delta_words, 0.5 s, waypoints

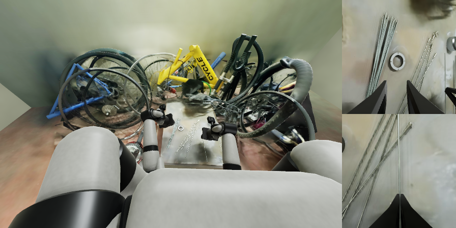R 218 626 399, -23 87 43, 96 27 -4, 1. L 12 570 465, 50 75 44, 84 -55 -2, 23. Base. Camera 935, 0 72 69, 100 0 0

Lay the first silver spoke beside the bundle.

R left 67 up 21 away 31 tipaway 1 tipleft 19 close 1 L right 45 down 4 away 11 tipaway 2 ccw 1 tipright 13 open 1 B500500500
